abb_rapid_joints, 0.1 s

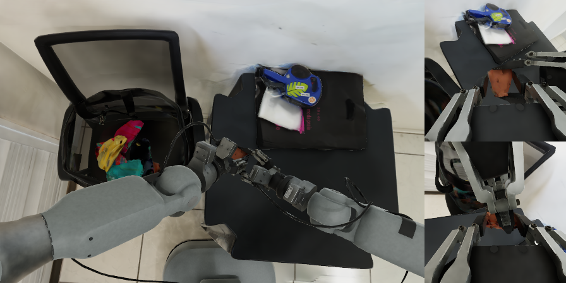R joints -149 -28 91 123 58 -12 7, 463 -13 126, 54 65 -53, 84 -40 36, 56. L joints 118 58 -68 -117 -142 1 -10, 470 -24 128, 36 -55 -75, -52 -79 33, 49. Camera 345 87 894, 21 -3 -98, 1 -100 3
T_ROB_R: MoveAbsJ [-148.8,-28.0,91.2,123.3,57.7,-12.1,7.0], vmax, fine, tool0;
T_ROB_R: g_MoveTo 55.6;
T_ROB_L: MoveAbsJ [118.2,58.1,-68.5,-117.1,-141.5,1.5,-10.4], vmax, fine, tool0;
T_ROB_L: g_MoveTo 49.4;

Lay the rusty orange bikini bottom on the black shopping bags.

T_ROB_R: MoveAbsJ [-148.8,-28.0,91.2,123.4,57.6,-12.0,7.0], vmax, fine, tool0;
T_ROB_R: g_MoveTo 47.8;
T_ROB_L: g_MoveTo 46.7;
